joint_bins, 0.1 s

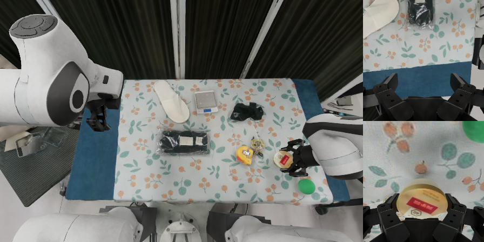R joints 6 -3 -40 -161 31 145 -10, 286 -390 70, 4 37 -93, -99 11 0, 71. L joints 1 -41 0 -153 -1 113 46, 335 253 317, 2 -2 -100, -100 -1 -2, 85. Camera 86 17 859, 40 2 -91, 6 -100 0

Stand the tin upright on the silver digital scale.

139 136 135 135 143 129 131 95 127 129 128 128 127 129 128 255
